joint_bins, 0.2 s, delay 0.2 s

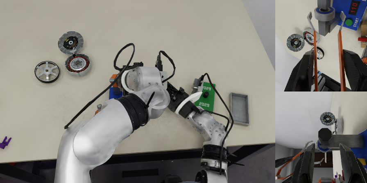R joints -22 -4 -32 15 89 55 -7, 392 -126 100, 88 47 -2, -2 -1 -100, 37. L joints -118 6 -102 29 -32 64 -51, 384 -12 184, 56 18 -81, -82 20 -53, 38. Camera 60 31 687, 48 -12 -87, -25 -97 0

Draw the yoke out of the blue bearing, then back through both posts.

128 128 128 128 128 128 128 118 128 128 128 128 128 128 128 107
